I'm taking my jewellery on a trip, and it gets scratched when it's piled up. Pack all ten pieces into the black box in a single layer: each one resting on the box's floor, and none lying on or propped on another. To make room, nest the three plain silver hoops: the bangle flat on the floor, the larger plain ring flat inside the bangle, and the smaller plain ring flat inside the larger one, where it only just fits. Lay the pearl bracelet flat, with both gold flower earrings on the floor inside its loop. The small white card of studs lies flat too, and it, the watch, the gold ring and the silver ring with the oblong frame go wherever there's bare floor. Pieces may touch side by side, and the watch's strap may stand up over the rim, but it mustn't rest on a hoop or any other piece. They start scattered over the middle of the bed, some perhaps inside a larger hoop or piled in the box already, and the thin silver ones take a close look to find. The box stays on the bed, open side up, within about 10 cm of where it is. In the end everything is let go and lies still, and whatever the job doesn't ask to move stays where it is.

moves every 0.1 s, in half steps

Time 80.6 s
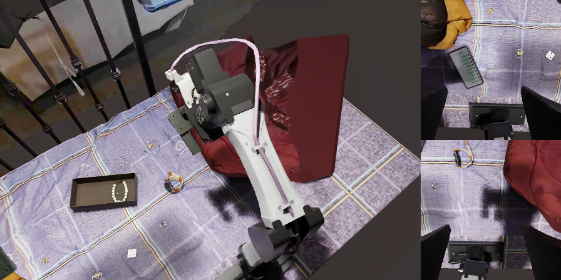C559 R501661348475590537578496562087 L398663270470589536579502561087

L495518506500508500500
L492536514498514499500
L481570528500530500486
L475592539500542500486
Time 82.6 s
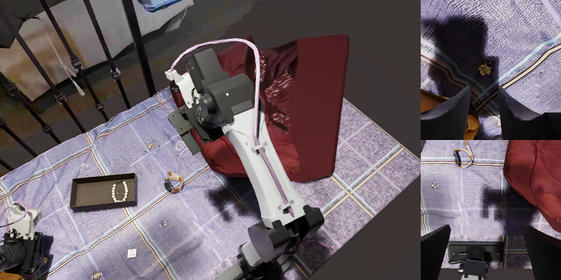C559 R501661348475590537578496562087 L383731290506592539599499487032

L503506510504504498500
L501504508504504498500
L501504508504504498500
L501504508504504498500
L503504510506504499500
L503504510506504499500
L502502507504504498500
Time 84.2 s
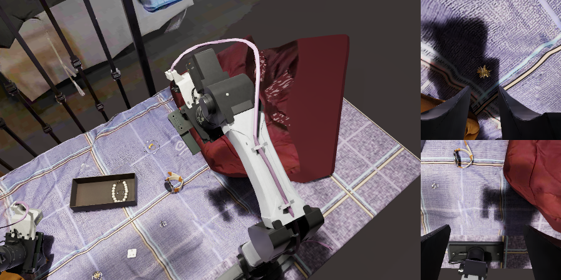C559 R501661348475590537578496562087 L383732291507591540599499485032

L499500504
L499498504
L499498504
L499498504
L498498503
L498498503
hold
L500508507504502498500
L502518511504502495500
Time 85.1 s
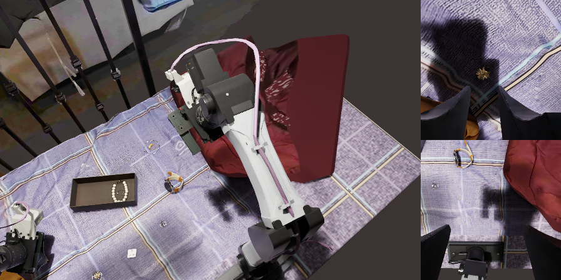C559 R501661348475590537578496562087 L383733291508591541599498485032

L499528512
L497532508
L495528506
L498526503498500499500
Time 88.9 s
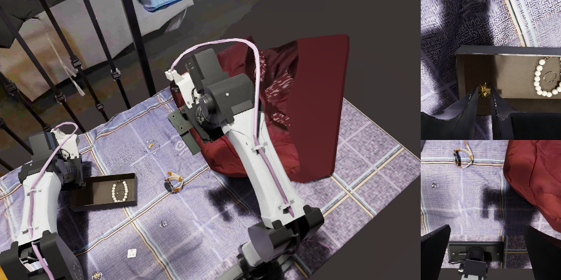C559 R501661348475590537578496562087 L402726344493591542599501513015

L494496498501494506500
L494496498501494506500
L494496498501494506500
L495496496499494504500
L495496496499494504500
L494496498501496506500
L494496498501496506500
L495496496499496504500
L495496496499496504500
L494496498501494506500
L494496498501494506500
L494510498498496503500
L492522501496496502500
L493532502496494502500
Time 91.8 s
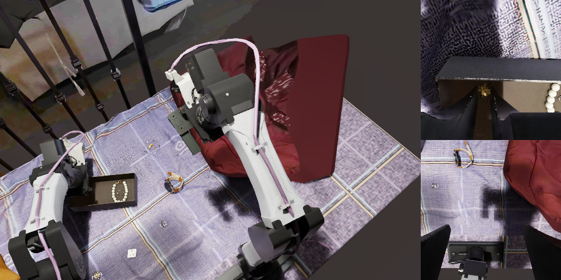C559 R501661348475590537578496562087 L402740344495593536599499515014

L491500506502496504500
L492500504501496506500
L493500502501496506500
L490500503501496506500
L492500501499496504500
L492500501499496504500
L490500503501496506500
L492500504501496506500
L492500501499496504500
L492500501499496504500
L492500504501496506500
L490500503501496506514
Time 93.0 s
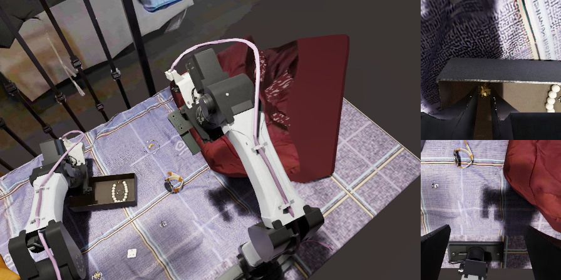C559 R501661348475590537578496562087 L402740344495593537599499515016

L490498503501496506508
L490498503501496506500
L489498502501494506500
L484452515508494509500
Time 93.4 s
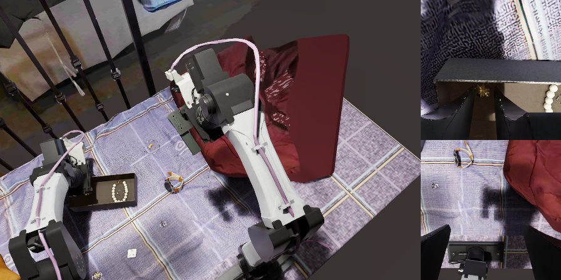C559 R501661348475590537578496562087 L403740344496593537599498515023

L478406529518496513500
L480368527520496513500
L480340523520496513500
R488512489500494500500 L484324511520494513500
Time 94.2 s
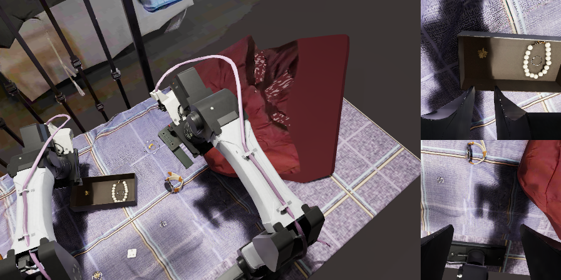C559 R492671342472591530568497573078 L405713338495592539598498517023

R414574408492456507493 L496434349499468504500
R410582404491456506489 L490460337496462505500
R411584402488456506493 L489468339496462505500
R412584401488456506489 L493470340498462506500
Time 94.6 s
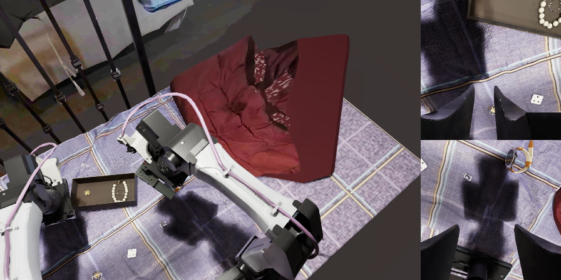C559 R476686328464592518545501589064 L407711311492595531595497532023

R414584402488456506493 L493470340498462506500
R414586402486454505489 L495472341498462506505
R414592402484454501493 L496478339498464506505
R415598401484456498490 L499504349492466504500
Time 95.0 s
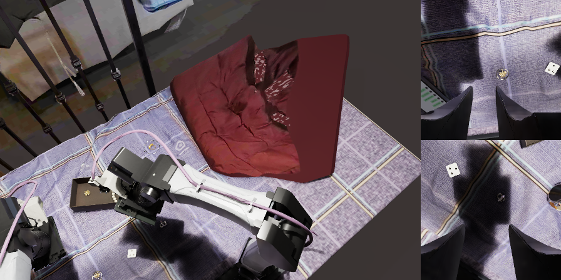C559 R460701313458591503520506598051 L408709285488596526587497548027

R416598402486456499494 L500524360489468502500
R428596410486458499491 L499538402489478502500
R439592421487460498494 L495540436494486505500
R465576443490470497500 L493528470498492509500
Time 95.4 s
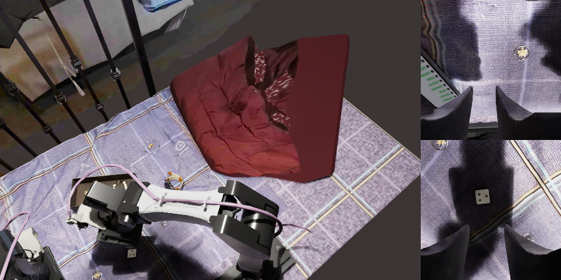C559 R447717301459591489499511599041 L410716271490598519582497557027

R482562461493480500500 L492516481502494511500
R496542479494488501500 L490500487502496511500
R499532484496492499500 L490494487502496511500
R502528487496494499500 L487490490502496511500
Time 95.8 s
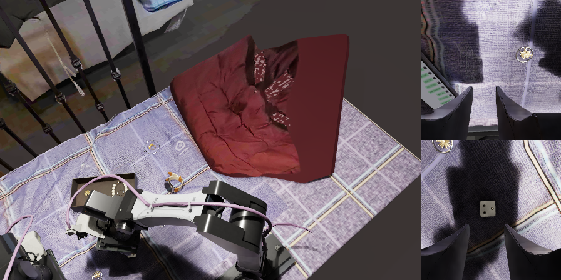C559 R445723299460590486494513599041 L410719270490598519582497558027

R501528488 L487490490502496511500
R503520490 L487488490503496510500
R503514490 L487488490503496510500
R500508490 L487490490503496510500
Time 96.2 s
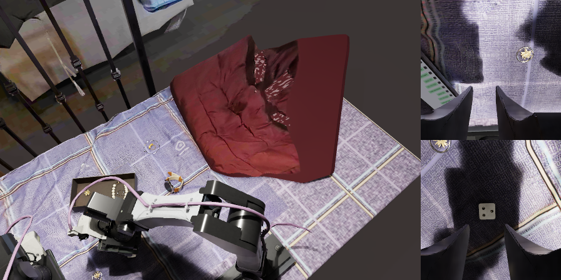C559 R445725298460590485494513599041 L410719270490598519581497558027

R500508490 L489490492502496511500
R500508490 L489490492502496511500
R500508490 L489490492503496510500
R500508490 L489488492503496510500
R502508491 L489490492503496510500
R502506491 L489490492503496510500
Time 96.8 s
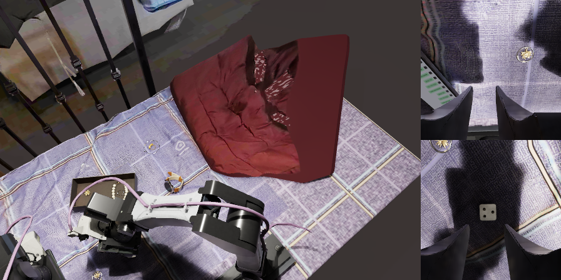C559 R445726298460590485493514599041 L410719270490598519581498558027

R500504493 L489488492503498510500
R499502494 L489490492503498510500
R501502496 L489488492503496510500
R501502496 L489490492502496511500
R501502496 L489490492502496511500
R501502496 L489490492503496510500
R501502496 L489488492503496510500
R500502497 L489490492503496510500
L489490492503496510500
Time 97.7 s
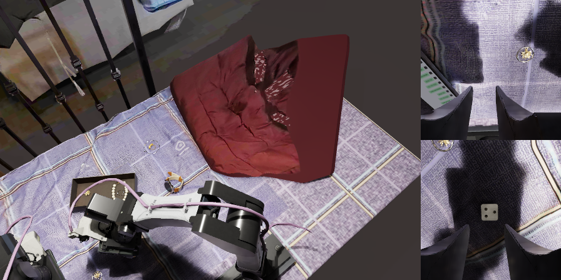C559 R445726297460590484493514599041 L410719270490598519582498558027

L489488492503496510500
L489490492503496510500
R496510495497498500500 L489488492503496510500
R493520490493496500500 L489490492503496510500
R494530491494498495500 L489490492503496510500
R496534495495498494500 L489490492503496510500
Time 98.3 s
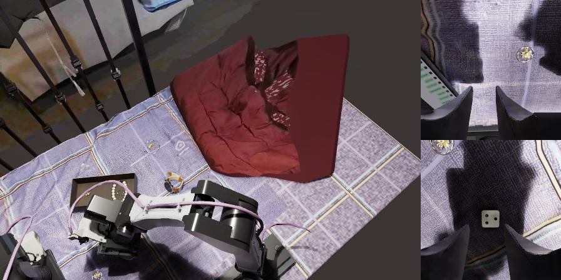C559 R444730297461590481491517598041 L410719270490598519582498558027

R496528499 L489490492503496510500
R494522501 L489490492503496510500
R497518500500500497500 L492490491503498510500
R506520499498500493500 L495494494500498507500
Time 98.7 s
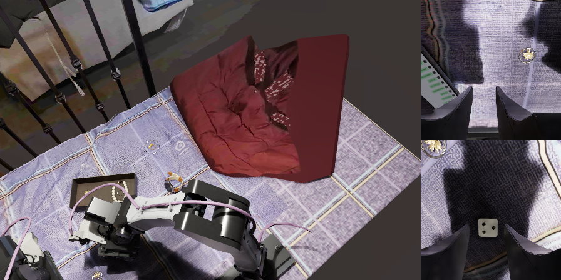C559 R444734297463591480491518598041 L409717270486597520581499559027

R508522499498500493500 L498498496
R507520498498500493500
R506512499498500496500
R502504501498500499500
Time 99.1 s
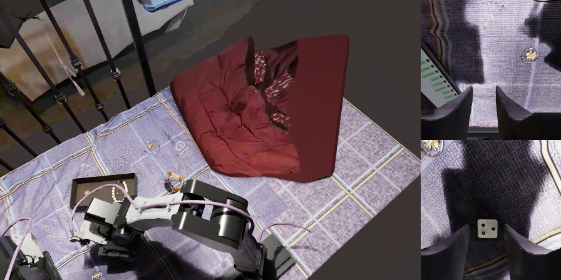C559 R444734296463591480491518598041 L408717269485597520581501559027

R502504501
R502504501
R503504500
R502504501
R503504500
R503504500
R503504500
R502504501
R502504501
R503504500
R502504501
R503504500
R502504501
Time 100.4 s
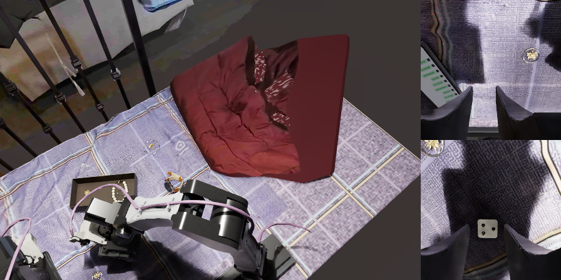C559 R444734296463591480491518598041 L408717269485597519580501559027

R503504500500502497476
R500506500500502497476
R503506500500502497487
R501504498498500499493
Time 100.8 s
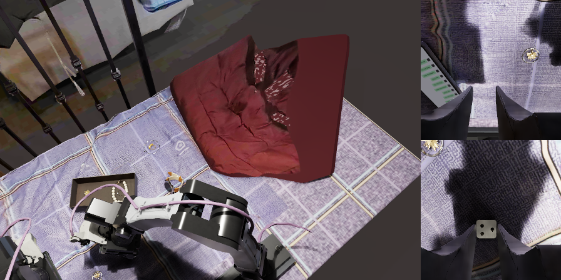C559 R444735297463591480491518598025 L408717269485597519580501559027

R503506500498500499493
R501506498498502499493
R490472503502502504490
R478440506503502510490
R476398512503502510490
R467358517504502515490
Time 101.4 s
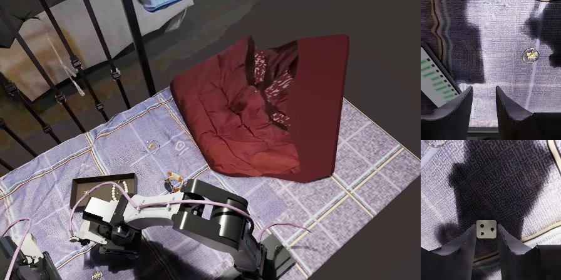C559 R446730296469592478492520598025 L408717269485597519580501559027

R449354544510522520490
R442374564513544520490
R442422589516572512490
R447456610518594506490
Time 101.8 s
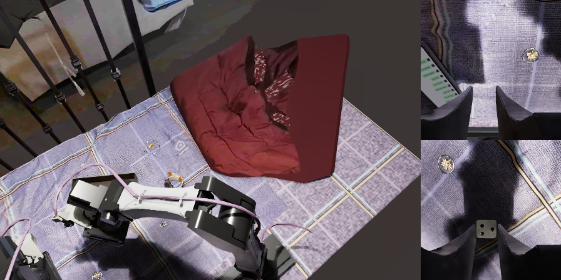C559 R438716303459591489508516598025 L408717269485597519580501559027

R436472627521608508490
R428480639521614508490
R428482646523618510490
R425476649524618511490
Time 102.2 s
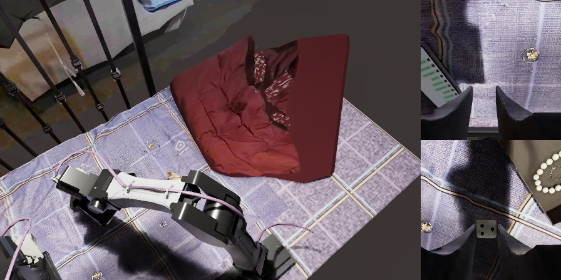C559 R427717319460590517555508583025 L408717269485597519580501559027

R427474650525616514490
R431474651526614515490
R441486641528614513490
R447498633529614514490
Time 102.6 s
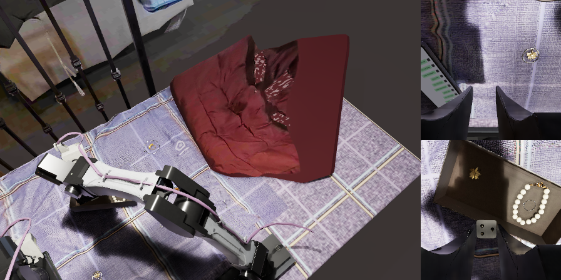C559 R415719337476587543589502546025 L408717269485597519580501559027

R466506602526584515490
R481510576522556514490
R496496552517532510490
R493486542516522512490
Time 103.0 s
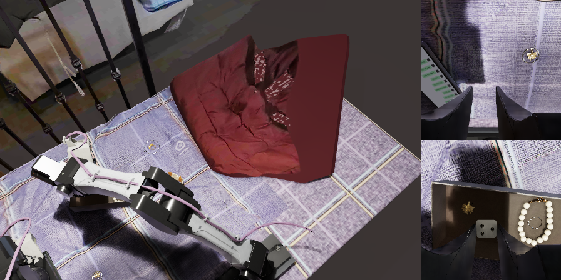C559 R412725344485584552597502524025 L408717269485597519580501559027

R495478536514516511490
R504482531512514504490
R510484527510512500490
R510484527510512500490
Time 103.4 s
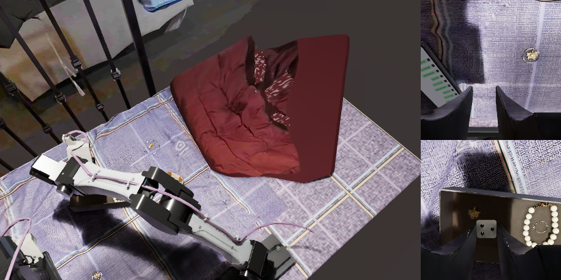C559 R410724345484583554597505522025 L408717269485597519580501559027

R510484527509510502490
R510484527509510502490
R511484526509510502490
R509484524509510502490
R509484524509510502490
R509484524509510502490
R509484524509510502490
R509484524509510502490
R509486522507508500490
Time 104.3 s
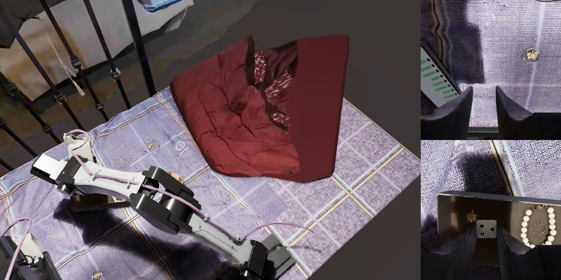C559 R411724346485582555598504520025 L408717269485597519580501559027

R505486516507506500490
R501488508
R499488504
R498490503
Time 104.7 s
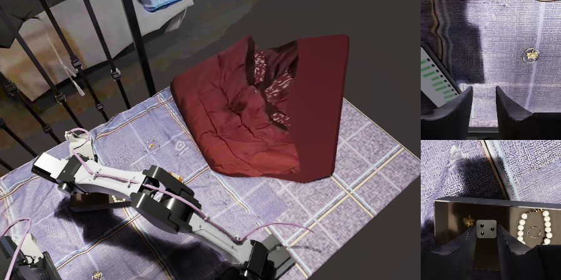C559 R412724348487581557598503518025 L408717269485597519580501559027

R499490502
R497490500
R497490500
R497490500
R497490500
R497490500
R497490500
R497490500
R497492500
R501506506503504500490
R506524509505508496490
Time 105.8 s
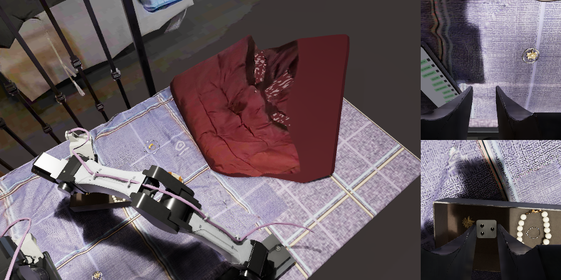C559 R412724348487580558598503517025 L408717269485597519580501559027

R504536508504508495490
R504550505499506494490
R504562501496504492490
R504568498496502492490
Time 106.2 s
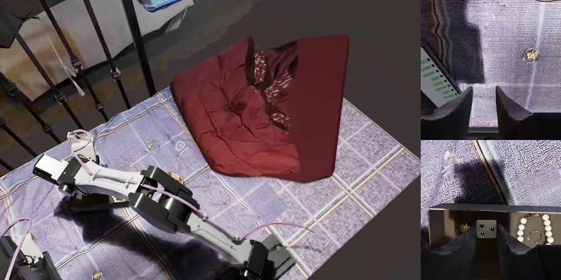C559 R412727349490580560599502514025 L408717269485597519580501559027

R503560500496502492490
R503556500496500492490
R506554499496500492490
R506548499496500492490
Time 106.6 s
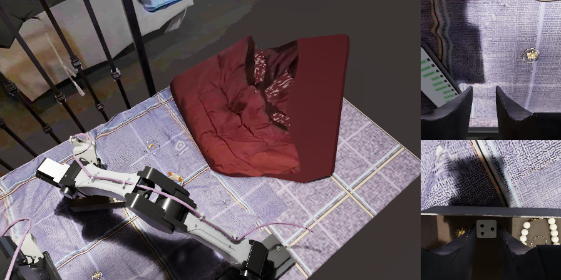C559 R412732349491580559599500514025 L408717269485597519580501559027

R507550498497500490490
R511556496496500489490
R506536499498500493490
R500510500500500500490
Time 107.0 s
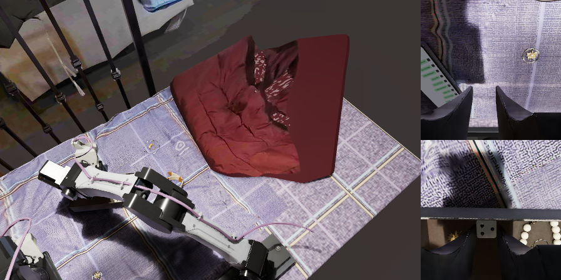C559 R413736349493581558599498514025 L408717269485597519580501559027

hold
R500504500
R503506500
R503506500
R503506500
R503504500
R503506500
R503504500
R503506500
R503506500
R503506500
R503504500
R503506500
